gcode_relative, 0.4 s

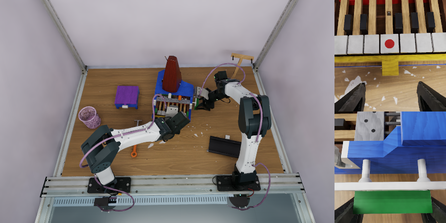R 416 -147 69, 9 66 -75, 99 -13 0, 58. L 284 9 103, 63 -8 -77, -14 -99 -2, 54. Camera -146 26 968, 50 0 -87, -1 -100 -1

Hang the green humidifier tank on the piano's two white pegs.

T1 G91 G1 X1.2 Y7.1 Z-1.0 A0.0 B0.0 C0.0 S16.6
T2 G91 G1 X0.0 Y0.0 Z0.0 A0.0 B0.0 C0.0 S54.0
